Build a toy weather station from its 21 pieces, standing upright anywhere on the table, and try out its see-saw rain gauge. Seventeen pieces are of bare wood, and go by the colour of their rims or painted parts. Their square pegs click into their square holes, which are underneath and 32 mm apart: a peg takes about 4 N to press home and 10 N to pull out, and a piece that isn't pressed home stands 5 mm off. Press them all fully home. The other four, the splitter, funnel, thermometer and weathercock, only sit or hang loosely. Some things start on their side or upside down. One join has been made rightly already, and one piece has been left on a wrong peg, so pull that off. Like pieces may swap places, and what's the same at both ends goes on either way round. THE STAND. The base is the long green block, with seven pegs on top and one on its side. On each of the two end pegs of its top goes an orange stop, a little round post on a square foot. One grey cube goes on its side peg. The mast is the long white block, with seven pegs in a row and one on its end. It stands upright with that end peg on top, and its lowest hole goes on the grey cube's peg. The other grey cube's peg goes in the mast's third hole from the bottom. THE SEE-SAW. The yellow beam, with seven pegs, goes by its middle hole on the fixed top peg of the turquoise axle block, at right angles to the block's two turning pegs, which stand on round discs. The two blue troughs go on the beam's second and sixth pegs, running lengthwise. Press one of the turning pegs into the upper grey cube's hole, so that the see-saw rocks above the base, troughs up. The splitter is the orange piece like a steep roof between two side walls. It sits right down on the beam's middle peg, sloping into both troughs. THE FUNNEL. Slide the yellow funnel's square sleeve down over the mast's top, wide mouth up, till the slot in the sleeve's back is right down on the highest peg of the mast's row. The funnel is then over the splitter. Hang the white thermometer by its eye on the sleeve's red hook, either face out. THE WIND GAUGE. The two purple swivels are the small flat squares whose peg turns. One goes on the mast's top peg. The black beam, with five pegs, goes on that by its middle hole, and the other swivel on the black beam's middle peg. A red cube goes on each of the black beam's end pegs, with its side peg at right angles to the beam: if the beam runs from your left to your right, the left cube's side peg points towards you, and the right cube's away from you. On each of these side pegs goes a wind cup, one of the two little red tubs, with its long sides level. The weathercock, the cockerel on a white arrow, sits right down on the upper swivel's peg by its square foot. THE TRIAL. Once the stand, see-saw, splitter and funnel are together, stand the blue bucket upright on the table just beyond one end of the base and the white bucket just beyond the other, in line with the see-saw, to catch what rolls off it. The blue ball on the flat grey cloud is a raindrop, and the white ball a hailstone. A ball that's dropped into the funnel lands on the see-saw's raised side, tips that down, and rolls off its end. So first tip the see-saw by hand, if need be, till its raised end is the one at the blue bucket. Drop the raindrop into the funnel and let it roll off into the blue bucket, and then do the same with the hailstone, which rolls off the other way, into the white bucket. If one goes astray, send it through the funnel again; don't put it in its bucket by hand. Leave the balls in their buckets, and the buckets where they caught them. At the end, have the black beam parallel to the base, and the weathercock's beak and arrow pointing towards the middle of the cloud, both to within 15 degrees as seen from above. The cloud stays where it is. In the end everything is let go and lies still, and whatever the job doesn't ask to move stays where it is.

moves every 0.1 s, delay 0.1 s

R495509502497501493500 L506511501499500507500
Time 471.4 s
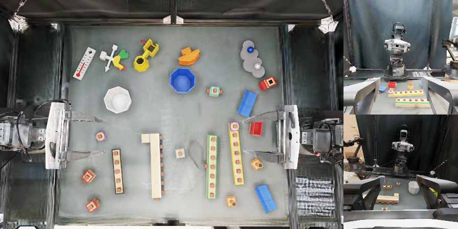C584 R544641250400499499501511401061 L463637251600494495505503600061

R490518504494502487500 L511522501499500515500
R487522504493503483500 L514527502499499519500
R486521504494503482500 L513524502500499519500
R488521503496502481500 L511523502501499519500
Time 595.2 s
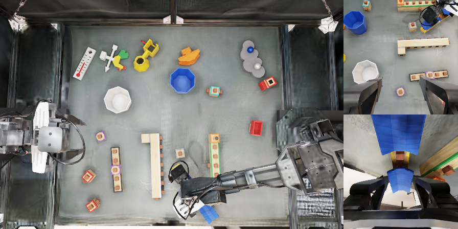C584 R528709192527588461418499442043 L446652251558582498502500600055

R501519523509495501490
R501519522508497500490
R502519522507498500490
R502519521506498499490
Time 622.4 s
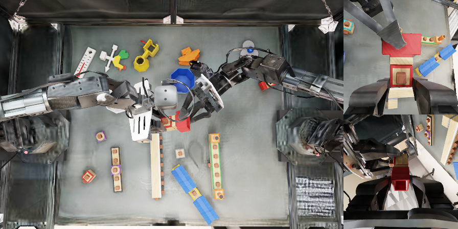C584 R508658261422515439461413530034 L497663259555579474498533594030

R507497503499500500518 L482512481499500508490
R514494508 L478514473499501510490
R522492515501501501500 L474519461500503513490
R527492522 L470523456501503515490
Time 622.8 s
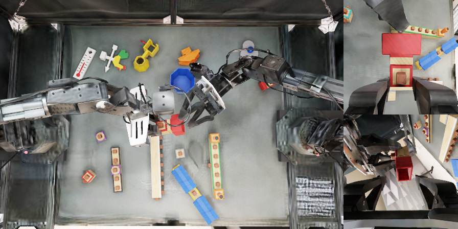C584 R510659260423515437459414529055 L493667255549584475494532594030

R525492519505498500500 L463527450503503516490
R521492514509494500500 L458531446505503516490
R519492506513490499500 L455532445507503515490
R519492502516488499500 L454533445509503514490
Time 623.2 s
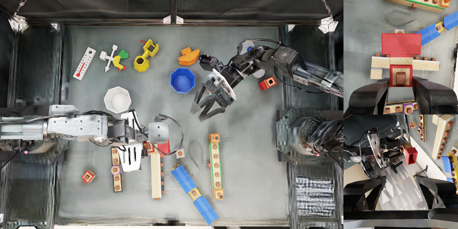C584 R518658264428520434456413521055 L481677239532592478489527596030

R521494499521485498500 L454533447511503511490
R524494498524483498500 L455533448512503509490
R525493497527483499500 L458531453512503507490
R526493495528483499500 L460531457512503505490
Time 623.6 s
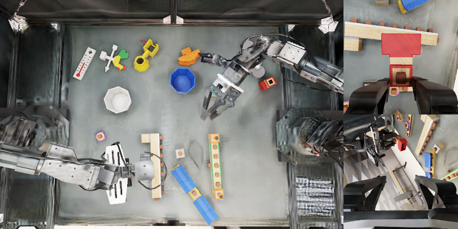C584 R525657262443540428452413490055 L467687221521597489488514598030

R526493493529482501500 L464530464511503503490
R526493493530483502500 L468528469510503502490
R526493494531484504500 L475528481507503501490
R526492494531485506500 L480528490505502501490
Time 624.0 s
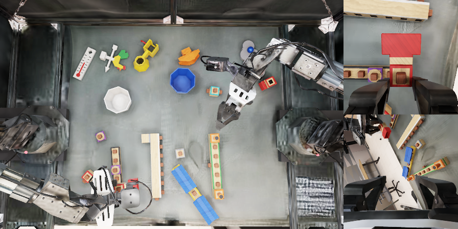C584 R535656258459564435457424452055 L456696208519598498490504599030

R525493495531486507500 L486524497504501501490
R525494494531488508500 L489520500503501502490
R526497493531489508500 L491513501
R527498493530489509500 L492508502
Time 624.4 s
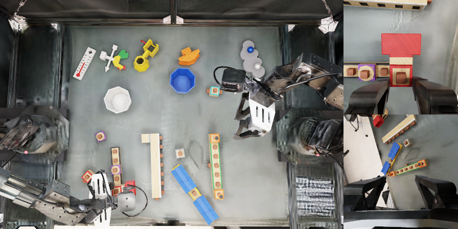C584 R544654255462582457474446420055 L454702206520598500491502600030

R525499494528491510500 L492505502
R523499496527492511500 L493505501
R520500497524494511500 L493504501
R518500497521496510500 L494503502
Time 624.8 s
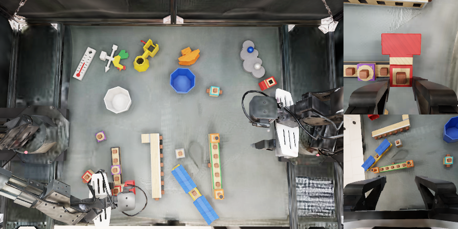C584 R553652252455587481492475404055 L453703206519598501491501600030

R514501498516497509500 L496502501
R511501499514497508500 L498501501
R508502502510499506500
R505502501508500504500
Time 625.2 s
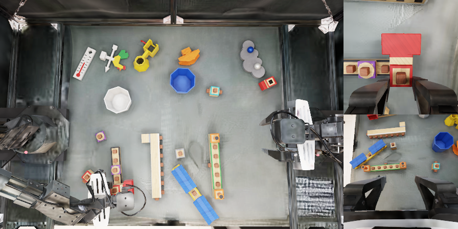C584 R559651250445583495499494400055 L452704206518598502492500600030

R502503503505501502500
R499503502
R498504503
R498504503
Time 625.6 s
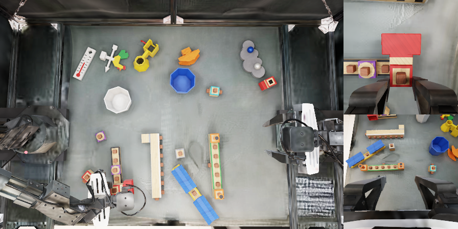C584 R560650249442582499501500400055 L452704207518598502492500600030

R498504503
R498504503
R499504502
R499503502
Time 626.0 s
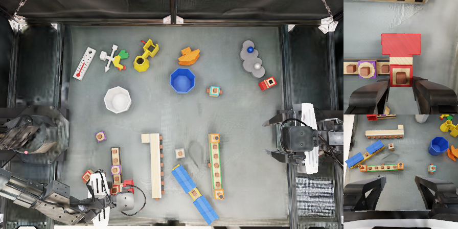C584 R560651250442582500500500400055 L452704207518598502492500600030

R499502501
R499501501
hold
hold
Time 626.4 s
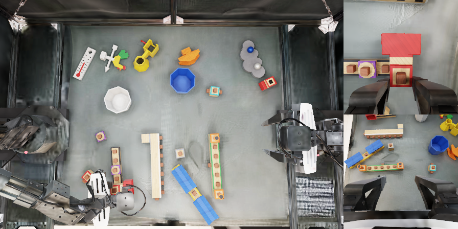C584 R560651250443582500500500400055 L452704207518598502492500600030

hold
L500501499500499500490
L500502498
L499503498499498500490
L500503497
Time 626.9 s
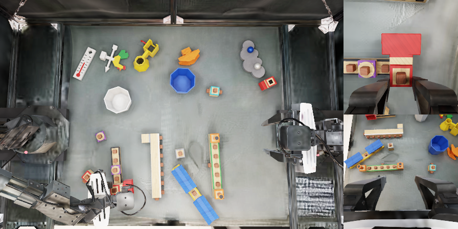C584 R560652250443582500499500400055 L452704206518598502490500600030

L500503498
L500503499
L500502499
hold
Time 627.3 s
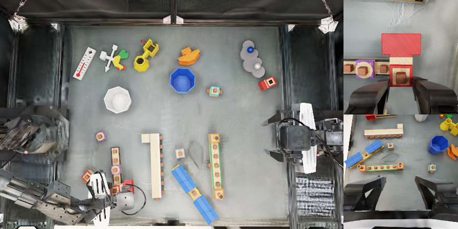C584 R560652250443582500499500400055 L452705206518598502490500599030

hold
hold
L499501501
L497501502
L498503501
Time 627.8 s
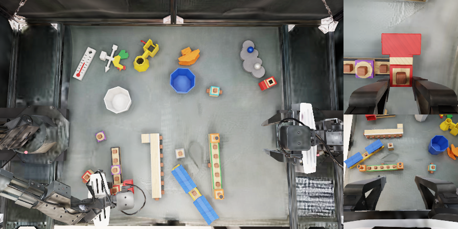C584 R560652250443582500499500400055 L451706206518598502489500599030

L499503500
L500503500
L500504501
L499505500
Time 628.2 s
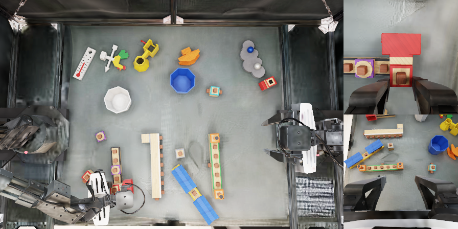C584 R560652250443582500499500400055 L451706206518598501489501599030

L498505501
L499503502
L499502501
hold
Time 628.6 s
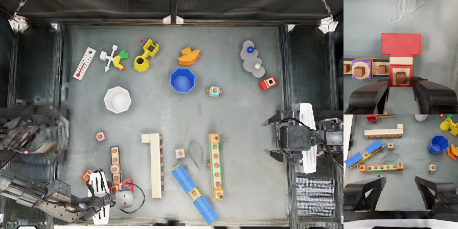C584 R560652250443582500499500400055 L451708206518598501490501599030

hold
L497504502500499502490
L495508502501499504490
L493511503501499505490
L491511503501498505490
L492508503501499504490
L493508503501499504490
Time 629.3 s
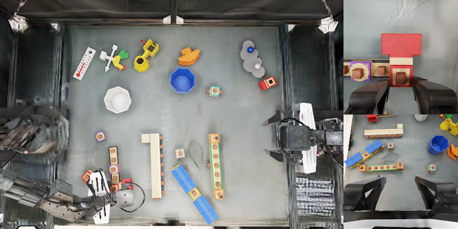C584 R560652250443582500499500400055 L450709206516599501488501599030

L493507503501499504490
L493508504501499504490
L493508504501499503490
L499503502501501501490
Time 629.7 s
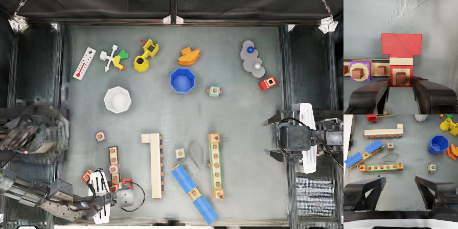C584 R560652250443582500499500400055 L450709206516599501488501599030

L505498500501502498490
L504499500
L502500501
L502501501
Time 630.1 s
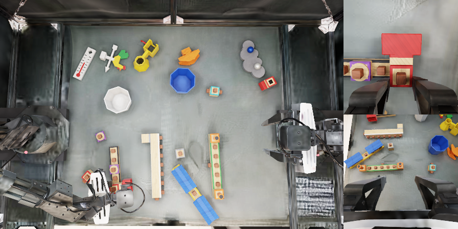C584 R560652250443582500499500400055 L450709206517599501490500599030

L502501501
L502501501
L502501501
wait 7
R501506504499502497506 L502500501500500500526
R503510508499504494506 L502500501500500500526
R507517516499508490500 L501491500499500499518
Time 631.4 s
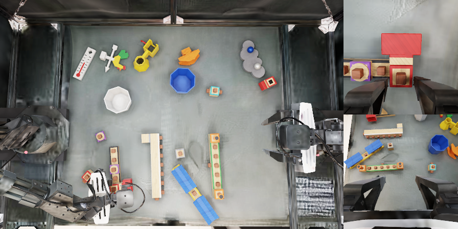C584 R560652251444583501497499400059 L450709206517599502490500600044

R510520520499510488500 L501481500
R515525527498514485500 L499469500
R519529531497517482500 L497461501
R524536537494520479500 L496459511497501496500
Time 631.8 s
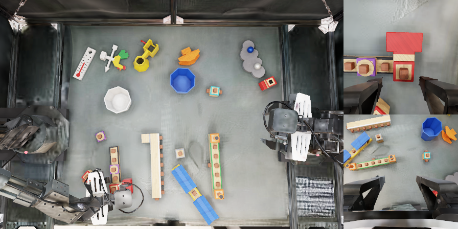C584 R563658259456590506482498402060 L449704207516599502490499599054

R526541539492522477500 L496460521496502494500
R527543541490523476500 L496456534495502492500
R528544539488523476500 L496452544496502490500
R528544538486523477500 L495447550497502487500
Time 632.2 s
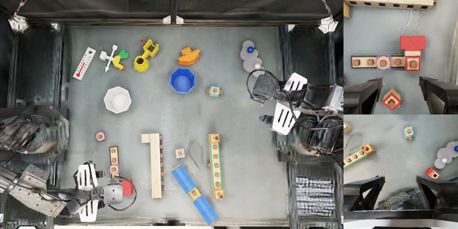C584 R570671274483598506455498411060 L448690215524597497493505600054

R528542537485522478500 L494446552498502486500
R526539537484522480500 L494448551500502485500
R524536538484522482500 L494451550502502486500
R523533536484521484500 L494457544504502488500
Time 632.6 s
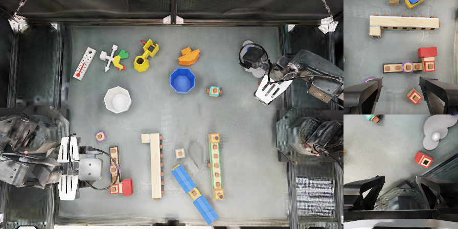C584 R578686288509599489431498428060 L447670233541591494498508600054

R521530534484520486500 L495460538504502489500
R519526529485518489500 L498464530504501489500
R517522525487516491500 L499468525503501490500
R514517520489513493500 L500475518503501493500
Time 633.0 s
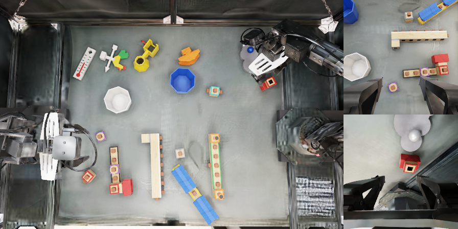C584 R585698300520592467415499447060 L446658247552585498501502600054

R511514516491511494500 L500480514502500495500
R508511506494507496500 L501487507501500497500
R506509498497503498500 L502491502
R503504495 L502495499
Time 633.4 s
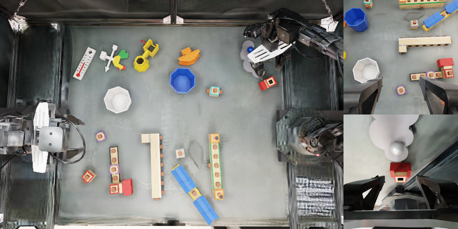C584 R589705306522587455410500457060 L445653252557582500501500600054

R503500495 L503495499
R503497494 L503496498
R504497493 L503496499
R504497493 L502498499
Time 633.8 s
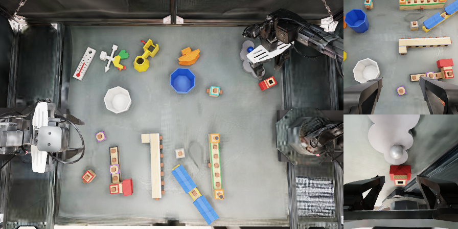C584 R588706306521587455410500457060 L445653252557582500501500600054

R504497493 L501498499
R502496495
R501496497
R500497499
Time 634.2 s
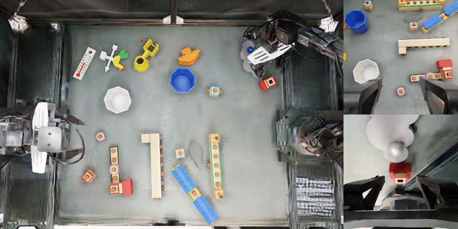C584 R589706305522586454410500457060 L446652251558582499501500600054

hold
hold
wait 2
R502507497
R504514493
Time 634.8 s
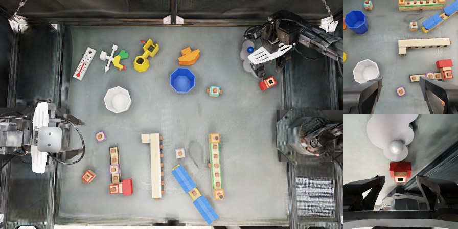C584 R589705304522586454410500457060 L446652251558582499501500600054

R505521490
R506525488
R505522490
R504517491
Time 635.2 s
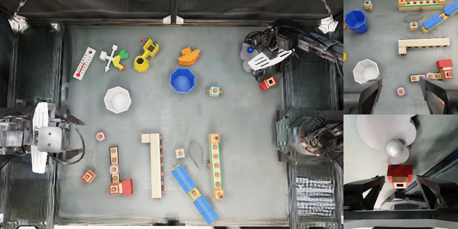C584 R591711301521587455409500458060 L446652251558582499501500600054

R502510495
R501506497
R500504498499499500478
R500504498499500500478
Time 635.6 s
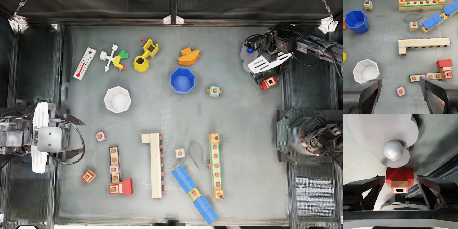C584 R592714300521587455409500458056 L446652251558582499501500600054

R500504498499500500487
R501504498499499500487
R501503498499499500487
R501503498
R500503499
R501503498
R500503498
R501503498
R500503498
R500503498
R501503498
R500503499
R500503498
R500503498
R501503498
R501503498
R498495502501500501490 L499510498498500504500
R496486507502500502490 L497519496496499508500
R493477502503502500490 L495525492494496512500
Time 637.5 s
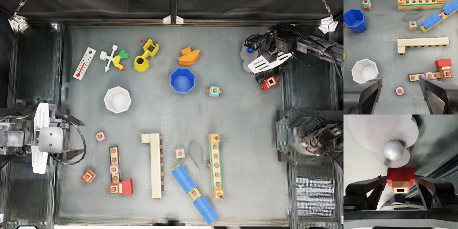C584 R592713300521587455409500458051 L446653251556583498501501600054

R490471498504505499490 L493528490492494514500
R483473488506511496490 L491530484488492517500
R478478479506516494490 L491531480486490518500
R470477471507520492490 L489537478485488522500
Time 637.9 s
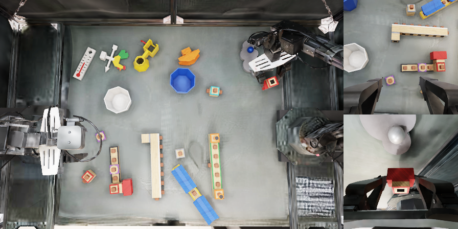C584 R588705297519588457405506469051 L444661246542590492492512599054

R466475468508524492490 L488541476485486525500
R462472466509526492490 L486544475486485527500
R461471465509527492490 L486545475487484528500
R460470464507527493490 L485546475488483528500
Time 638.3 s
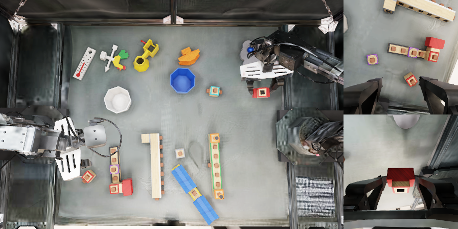C584 R577697286516590460402519503051 L441674238516597481469523592054

R459469464506527494490 L485544475490482528500
R458468466505527494490 L485542476492483527500
R457467467505526495490 L485539477493484526500
R458469469504525495490 L487535479495485524500
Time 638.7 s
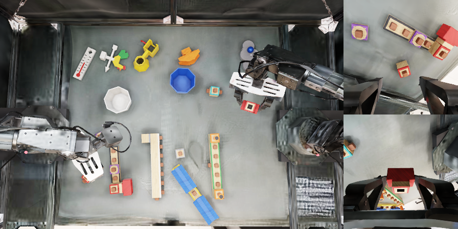C584 R564687273512592461413528540051 L437689230489595471442517580054

R460470470502523496490 L487530481496487521500
R465472474501520497490 L488525484497489518500
R468475476501517497490 L488521487498491515500
R473478480500514497490 L489518490499494510500
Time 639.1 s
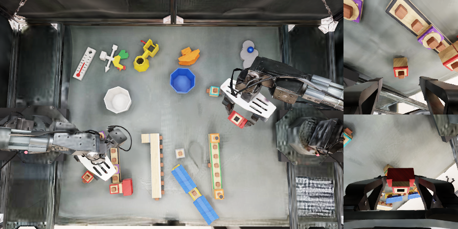C584 R552679263507592461431533565051 L435700224472589464428504569054

R477481482500511498490 L488516491499497505500
R482486488500508498490 L490509494
R485489490500506499490 L491503497
R490493495500503500490 L492501499
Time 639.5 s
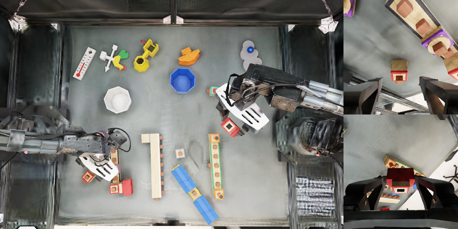C584 R546673257505591460443535574051 L433704222468587463425501566054

R493495497 L493500499
R495496499 L493500499
R495497499 L493500499
R495497499 L494499500
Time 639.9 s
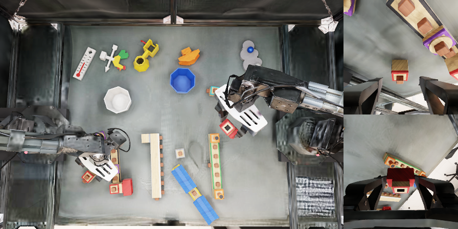C584 R545673256504591459444536575051 L433704221468587463425500566054

R495497499 L497499500
R497498499
R498499500
hold
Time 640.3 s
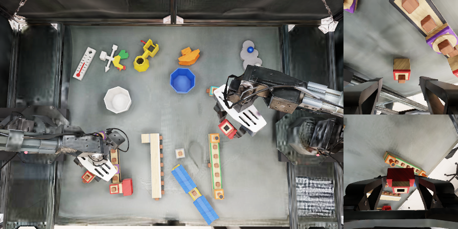C584 R544672256504591460444535575051 L432704221467587462425500566054

hold
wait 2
L497507497
L494514494
L492521491
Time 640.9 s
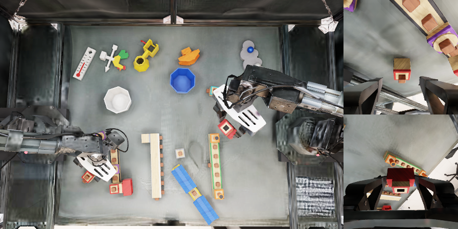C584 R543672256504591460444535575051 L431705221468587462425501566054

L491525489
L493522491
L494516494
L496510497500500501463
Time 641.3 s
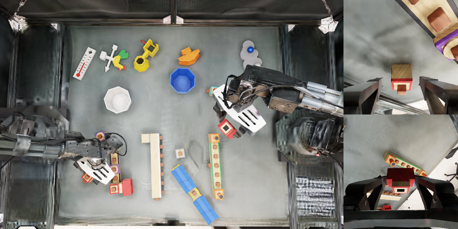C584 R543672256504591460444535575051 L429712218468587462425501566054

L498505499501500501463
L498503500500500501476
L499502500500500501488
L499502501500499501488
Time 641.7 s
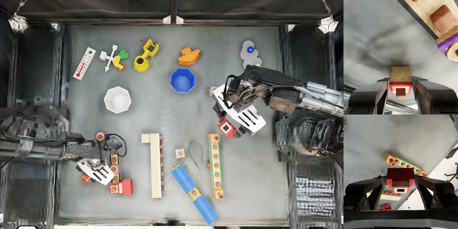C584 R543672256504591460444535575051 L428713217468587462425501566030

L499502501500500501488
L499502500
L499502501
L499502501
L499502501
L499502501
L499502501
L499502501
L499502501
L499502501
L499502501
L499502501
L499502501
L499502501
L504493500500500499490
L508484499500500497490
L513473498500500494490
L517466497499500491490
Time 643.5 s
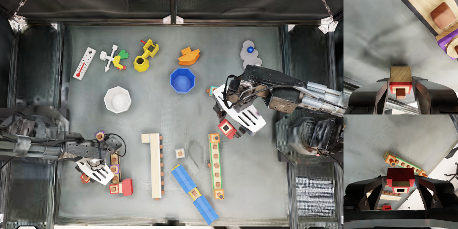C584 R543672256504591460444535575051 L428711217468587462425501566030

L527463493497501485490
L536462490496501480490
L550459486495501473490
L561455483494500468490
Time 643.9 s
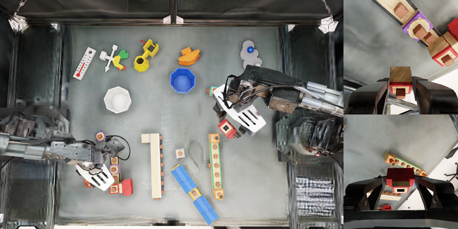C584 R543672256504591460444535575051 L437700215483590460427516566030

L569454482494499465490
L571454483494498464490
L572455487495496463490
L572456490496495463490
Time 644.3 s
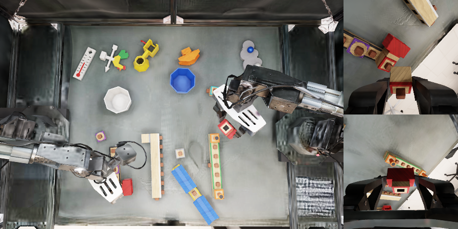C584 R543672256504591460444535575051 L459687209518587454438547563030

L571459497499492463490
L570461503501490464490
R496503501 L566466514504487465490
R492507501 L562471521507485467490
